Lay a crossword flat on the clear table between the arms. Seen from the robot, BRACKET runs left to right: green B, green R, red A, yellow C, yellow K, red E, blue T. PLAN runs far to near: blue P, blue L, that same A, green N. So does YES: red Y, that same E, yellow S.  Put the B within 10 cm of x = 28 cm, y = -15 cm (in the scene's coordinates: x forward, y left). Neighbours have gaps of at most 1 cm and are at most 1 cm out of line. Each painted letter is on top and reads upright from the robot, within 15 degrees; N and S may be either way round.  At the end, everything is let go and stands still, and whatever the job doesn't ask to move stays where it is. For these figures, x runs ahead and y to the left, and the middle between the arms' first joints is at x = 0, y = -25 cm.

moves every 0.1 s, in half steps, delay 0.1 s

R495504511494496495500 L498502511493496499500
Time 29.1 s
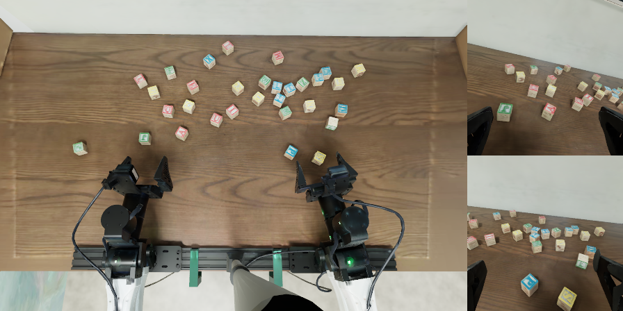C573 R554682301479512597597494521102 L445684302511513599596473493101

R491506521488494492500 L494506521486492498500
R482510546481490485460 L484510546479488496460
R475496564483486484460 L478494564480486495460
R476490560487488485470 L481486561484488496470
R472494562488488486488 L478488564484488496488
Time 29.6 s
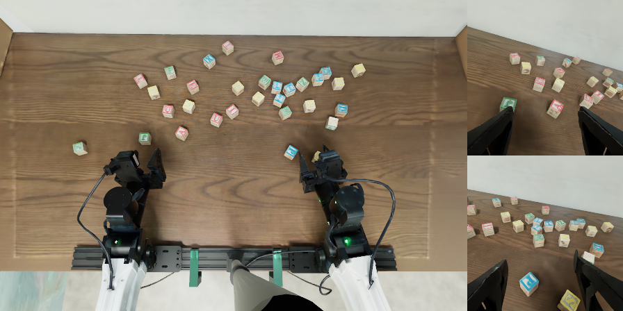C573 R552686309477526594596490527059 L443688309507527596596471502059

R471490569490486488494 L472484573487486496494
R468488577490486488500 L470480582489484498500
R464490579490482488500 L470484584487484499500
R461490579491482489500 L469486586487482499500
R460486580491482489500 L466480586490482499500
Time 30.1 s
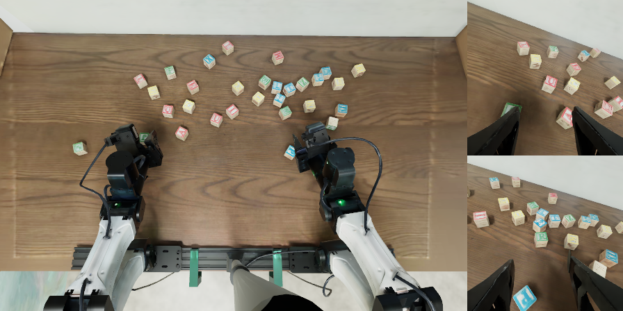C573 R548690324474542587593485535050 L440693323501544590594470514050

R457490580490480490500 L464484587490482499500
R457494580490480490500 L464490587487482499500
R456498579490480490500 L466492586486482500500
R457500578488480492500 L464492587486482500500
R456500579488478492500 L463492589487482502500
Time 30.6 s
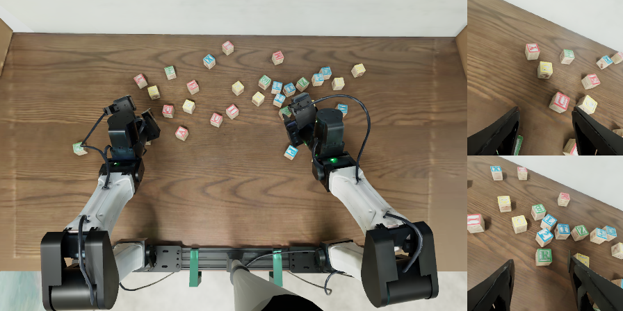C573 R541693342469556577587484546050 L435695341493558581592473527050

R457500580488478492500 L463494589487482502500
R456502579488478492500 L463496586487482502500
R454502581487478493500 L463496589487482502500
R454502581489478495500 L463496589489482503500
R454504581490476496500 L462500590487482505500
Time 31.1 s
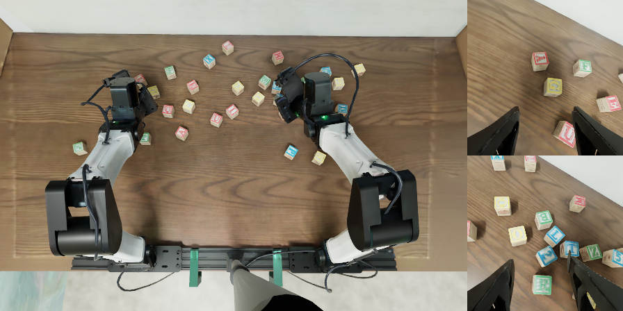C573 R536696357466567566581486557050 L431698356486568572590478538050

R454508581489476498500 L460502589487482505500
R453510579487476496500 L460504589487482505500
R454514578486476498500 L460508586486480506500
R455514573487476499500 L461510582486482506500
R458514565490478499500 L464510573489482506500
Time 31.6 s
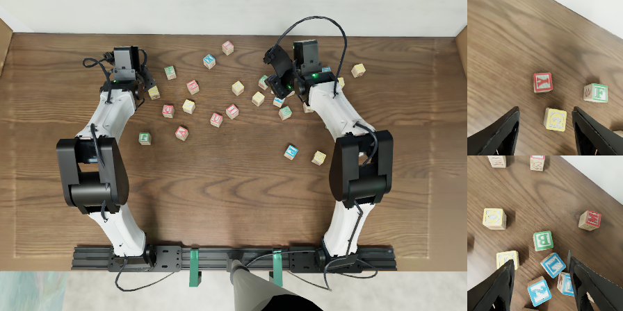C573 R530701373462577551573491567050 L426702372479578559586487548050

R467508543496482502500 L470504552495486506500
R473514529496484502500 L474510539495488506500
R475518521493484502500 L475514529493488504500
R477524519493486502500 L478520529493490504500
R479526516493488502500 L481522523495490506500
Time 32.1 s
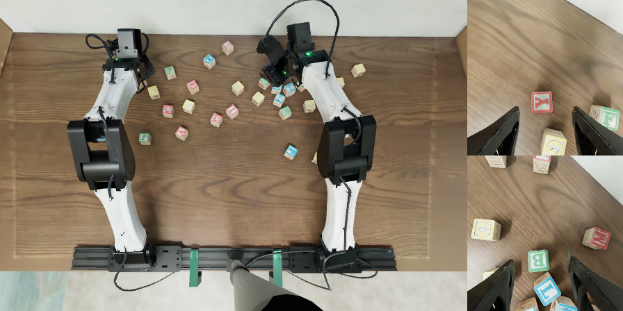C573 R527704381460581542567495574050 L424706380475583550584493554050

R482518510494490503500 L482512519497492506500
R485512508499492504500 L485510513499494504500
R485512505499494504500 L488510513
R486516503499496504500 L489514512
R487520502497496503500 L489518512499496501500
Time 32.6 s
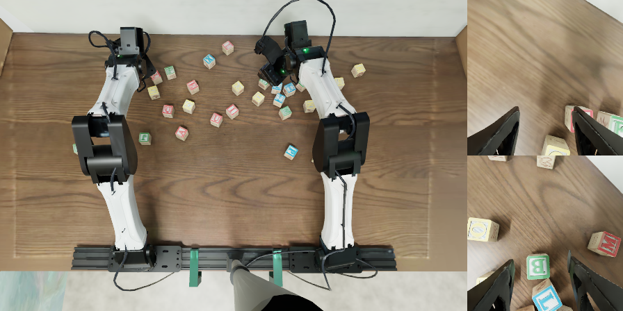C573 R526708383459583538565497576050 L423709381473584547582496556050

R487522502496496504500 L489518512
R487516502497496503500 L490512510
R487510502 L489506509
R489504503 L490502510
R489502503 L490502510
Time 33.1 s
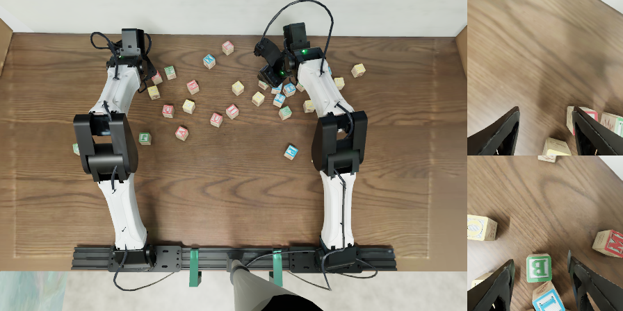C573 R526711383459584537564498576050 L423711381473585545582496557050

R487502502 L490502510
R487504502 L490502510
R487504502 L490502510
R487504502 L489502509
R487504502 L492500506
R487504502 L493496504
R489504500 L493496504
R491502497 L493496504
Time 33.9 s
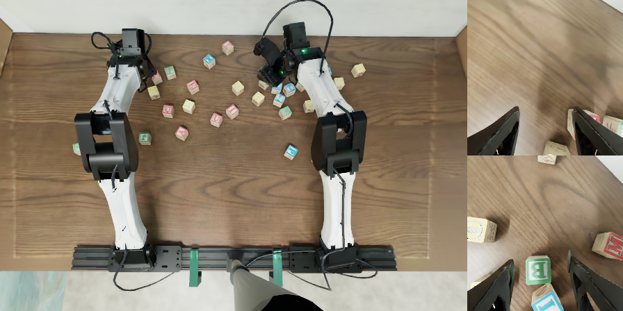C573 R525711383458583537564498577050 L422712382472585545582497557050

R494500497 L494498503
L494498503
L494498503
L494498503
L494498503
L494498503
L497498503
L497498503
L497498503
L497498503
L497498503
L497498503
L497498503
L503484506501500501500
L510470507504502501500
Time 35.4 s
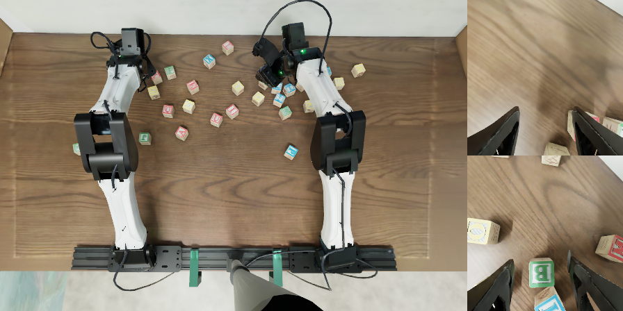C573 R524711383457583536563499577050 L422712382472584546582496558050

L527472512504504501495
L546480513501506501495
L553484517501506501500
L561496517500508500500
L556508511497506500500
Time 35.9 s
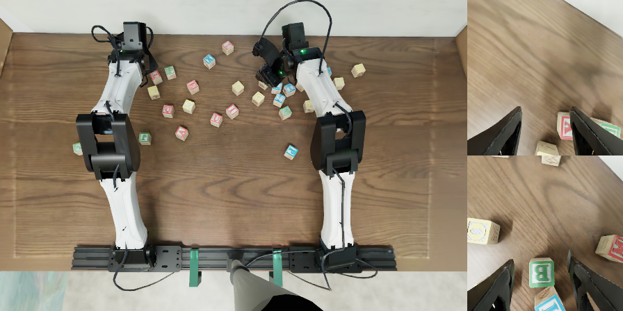C573 R524711383457583536563499577050 L425707385471583548582496557046

L541516506496506499500
L531516505
L527512503
L526514502497504500500
L523516502
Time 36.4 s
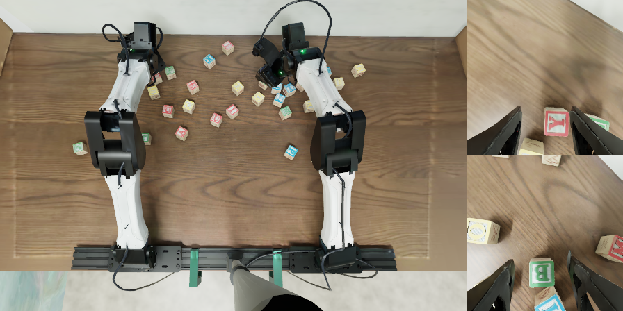C573 R524711383457583536563499577050 L430710386473584547583496555046

L520518499496504502500
L518518501
L518514501
L520508502
L520502502
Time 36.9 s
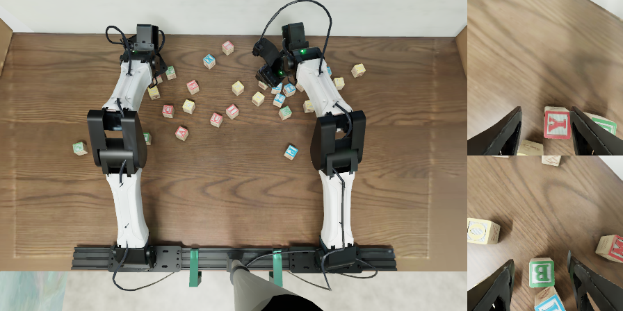C573 R524711383457583536563499577050 L430713386472585545583497555046

L519502504
L519502504
L517502502
L519500504
L517500502
L517500502
L518500501
L518500501
L517500502
L518500501
L518500501
L518500501
L518500501
L518500501
L516500501
L508500500
L503500500
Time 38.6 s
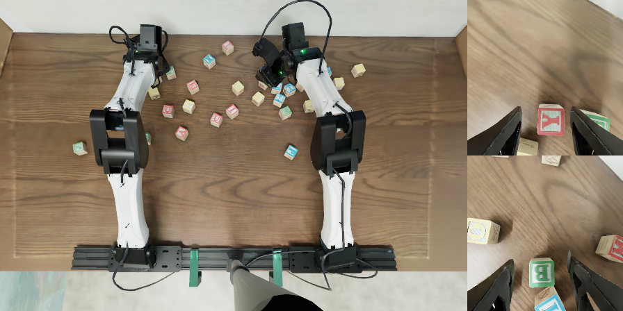C573 R524711383457583536563499577050 L432713386473585546584497554046

L500500500
hold
L503504500499504501500
L506508500497508503500
L504518498494506503500
L504530496492506503500
L504538496492506503500
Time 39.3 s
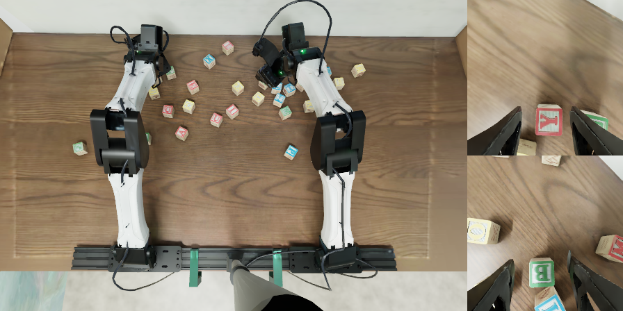C573 R524711383457583536563499577050 L433714386473585546584498554046

L503534497494506503500
L501526499494506503500
L503522494494504503500
L503526494493504502500
L501526496494504503500
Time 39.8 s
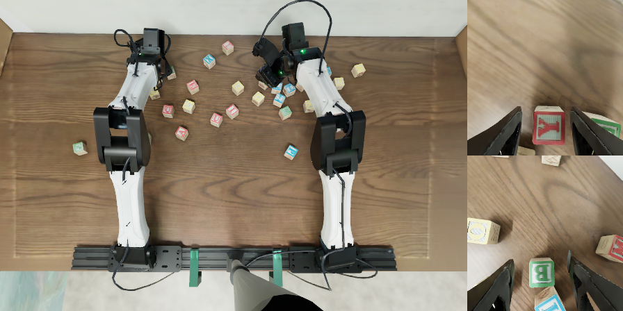C573 R524711383457583536563499577050 L433719387473585545585499553046

L501526499496504502500
L501524499496504502500
L501520496496504502500
L501514496496504502500
L501510496496504502500
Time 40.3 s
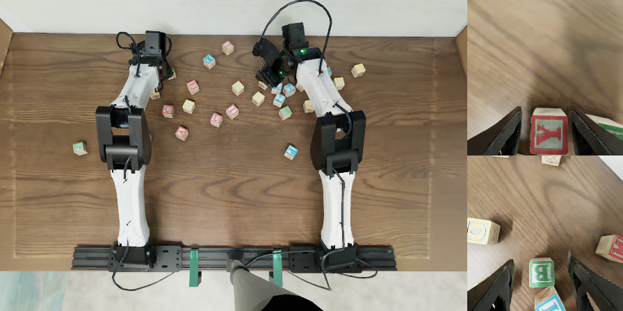C573 R524711383457583536563499577050 L433722387473586544585500553046

L501510496496504502500
L501510496496504502500
L501510496496504502500
L501508496496504502500
L501508496496504502500
L501506496
L501504496
L501506496
L501504496
L501504496
L501504496
L501504496
L501504496
L501504496
L501504496
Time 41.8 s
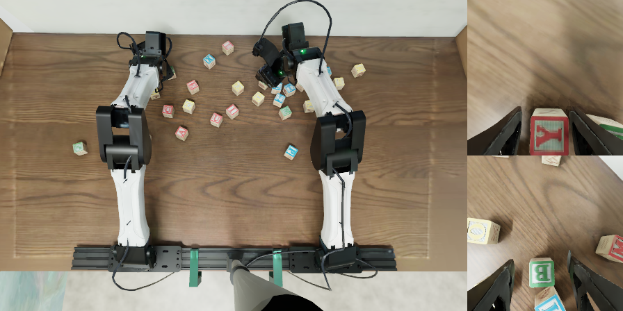C573 R524711383457583536563499577050 L433722387473586543585501552046

L501504499
L501504499
hold
hold
hold
L501502499500500500472
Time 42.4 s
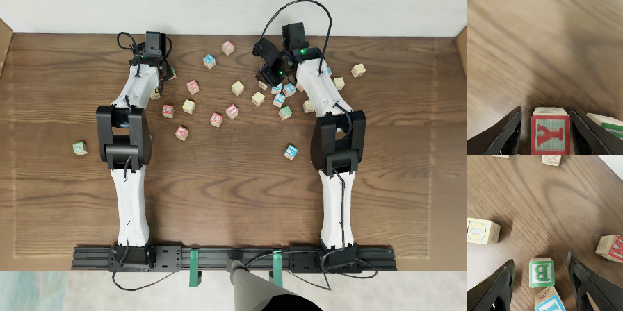C573 R524711383457583536563499577050 L433723386473586543586501552046

L501502499500500500472
L501502499500500500487
L500502500500500500489
L500502500500500500489
L500502500500500500489
L499476501504500498490
L500450503508500500490
L500414503514500500490
L500376503521500498490
L507352498523510499490
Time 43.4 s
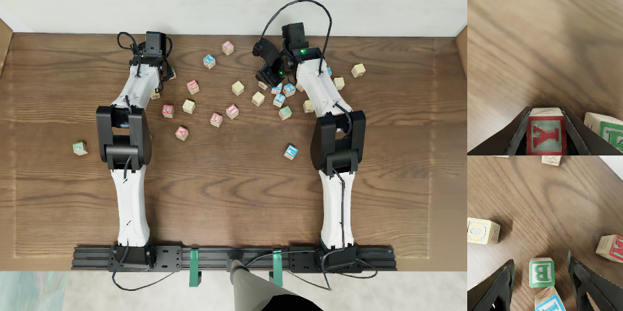C573 R524711383457583536563499577050 L433721386473586543586501551030

L514344494523520499490
L535372475516534498490
L554406457507544498490
L547438465504534498490
L555450462504538498490
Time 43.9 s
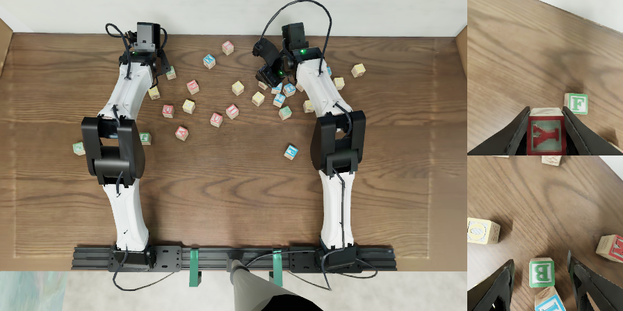C573 R524711383457583536563499577050 L437703382480583552592499539030

L561456456503540500490
L553454459504534498490
L560450460507538498490
L562452454507540498490
L551458457506534500490
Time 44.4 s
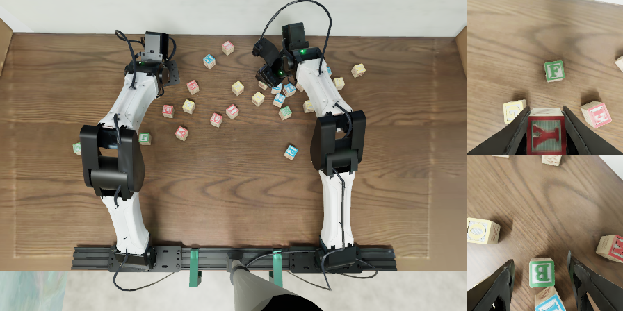C573 R524711383457583536563499577050 L448703374490585552598501517030

L558458456506538500490
L562462451506542500490
L553462459506536497490
L558460456507538496490
L561464450506540497490
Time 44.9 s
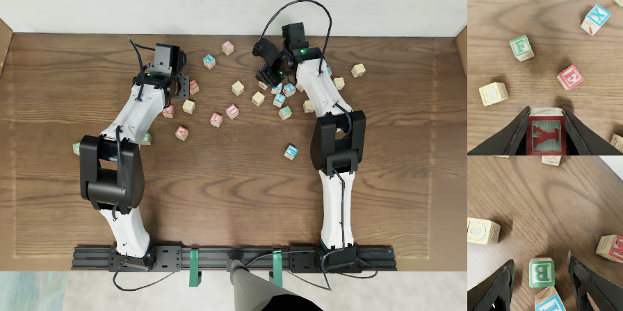C573 R524711383457583536563499577050 L458703365500586551600503494030

L552464456506534497490
L560464454508538497490
L562466449507542496490
L554468455507536496490
L560466454507538496490
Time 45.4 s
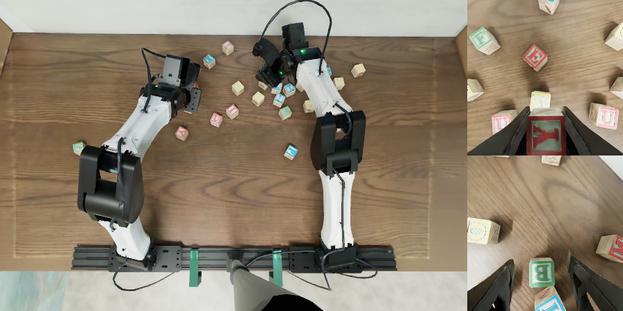C573 R524711383457583536563499577050 L469703356511587548596504471030

L562470449507540496490
L552468456508534494490
L557470452508538494490
L561470447508540494490
L554470455508536494490
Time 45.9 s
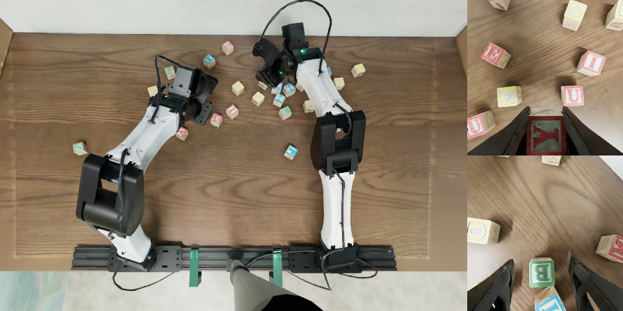C573 R524711383457583536563499577050 L479704347520588543587504451030

L559470452508538494490
L561472447510540493490
L552472453508534491490
L557472449508538491490
L562474446508540491490
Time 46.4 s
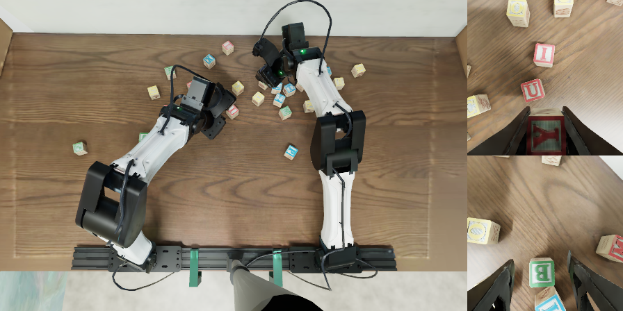C573 R524711383457583536563499577050 L490704337530588538573505432030

L554474452508536491490
L557474449508538491490
L559474446508540491490
L552474453507534490490
L557474449508538488490
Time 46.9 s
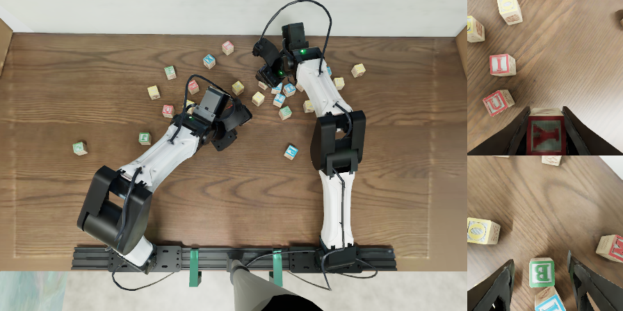C573 R524711383457583536563499577050 L501705328538587531555506417030

L559476443508540488490
L552474448507536490490
L555474445507538487490
L558476445507540487490
L551478449507534487490
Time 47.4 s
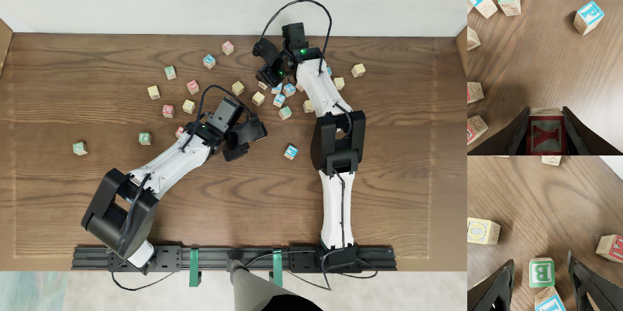C573 R524711383457583536563499577050 L511706319545586523535507406030

L549482450505536489490
L543488455504534490490
L543490455502534489490
L532492467501526490490
L523502472500524492490
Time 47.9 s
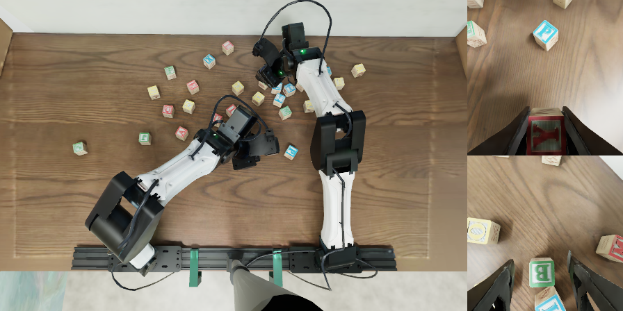C573 R524711383457583536563499577050 L520706311551584516515509402030

L518510478498522493490
L518514478496522493490
L516508480496518493490
L512504484496512493490
L511502488496508493490
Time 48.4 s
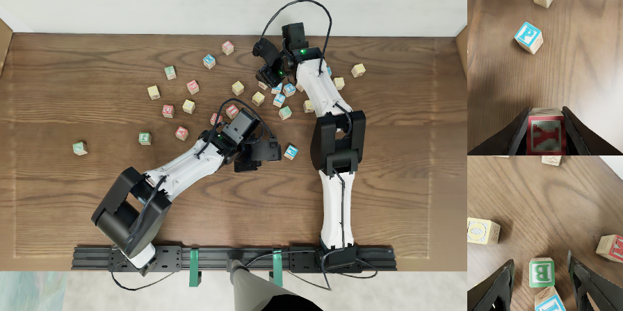C573 R524711383457583536563499577050 L522709308553585510504509400030

L510504490496506493490
L508508491496506496490
L508508491496504496490
L508502491494504495490
L508496491496504493490
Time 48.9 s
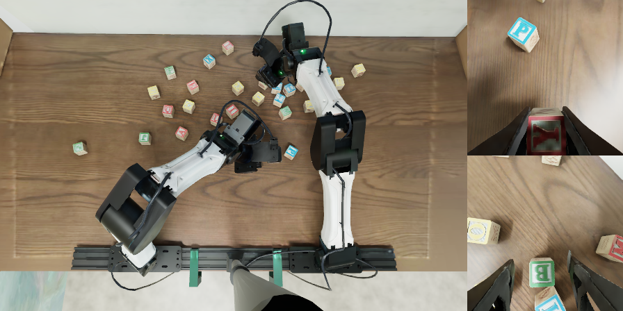C573 R524711383457583536563499577050 L522712308552585508502507400030

L508492491497504492490
L508490491498504493490
L507490493498504493490
L507492493497502494490
L507490493497502494490
L507490493497502494490
L507492493497502494490
L507490493497502494490
L507490493497502494490
L507490493497502494490
L507490493497502494490
L507490493497502494490
L505492494497502494490
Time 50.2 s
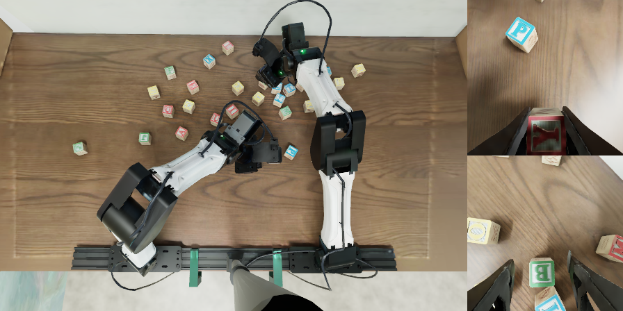C573 R524711383457583536563499577050 L523712308552585507502507400030

L504492496497502494490
L503494497
L501494499
L500494500
L500494500
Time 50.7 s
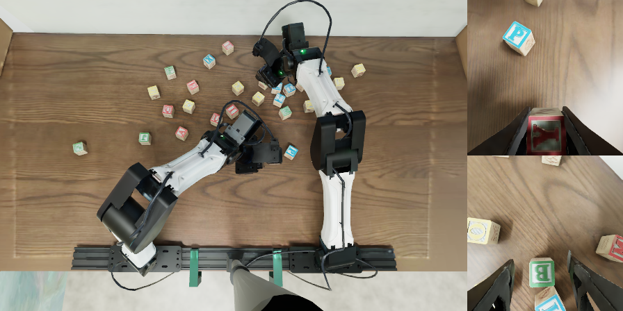C573 R524711383457583536563499577050 L523712307554584505501506400030

L500494500
L500494500
L500494500
L500494500
L500496500
R508504494496500499500 L499502499500500500490
R517506488493502499500 L498506496497500503490
R515518492493502499500 L498518496
R510526498494500497500 L497528497495500506490
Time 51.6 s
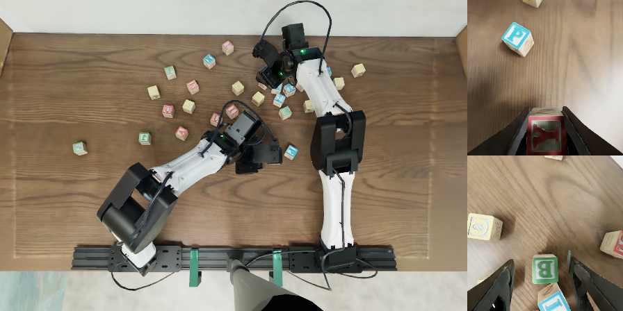C573 R524712381458584534563501577050 L523712307554584505500505400030

R507536498494500497500 L497538497493500507490
R506544500493500499500 L499540499493500507490
R507550501493500499500 L500532500496500504490
R506550503493500499500 L501522501
R506548503 L503518503
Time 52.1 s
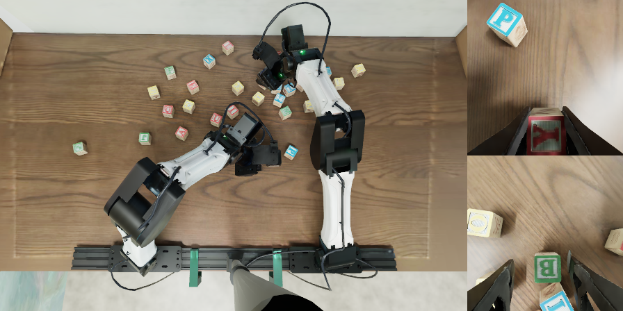C573 R524714381458585532563502578050 L523717306551586502500502400030

R506544505 L501522501
R504544507 L500528500496500504490
R506550503 L500530497496500504490
R507552501493502499500 L501526499
R507546498493502499500 L503514500
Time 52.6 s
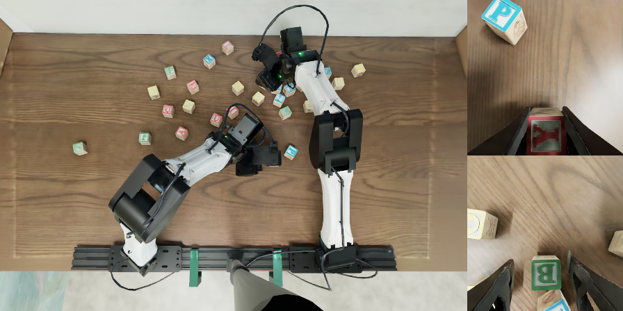C573 R524717382458585532563502578050 L523720306551586501500501400030

R507542498493502499500 L500510500
R506534500 L500510500
R506534500 L500510500
R506534500 L500510500
R506534500 L500510500
R506534500 L500510500
R506534500 L500508500
R507528501 L500504500
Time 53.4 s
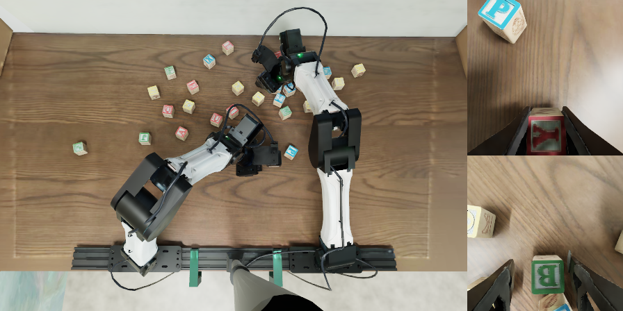C573 R524720381458586530563503578050 L523722306550586501500501400030

R504512504 L500502500
R504498507
R504492507
R504492507
R504492507
R504492507
R504492507
R504492507
R504492507
R504492507
R503492506
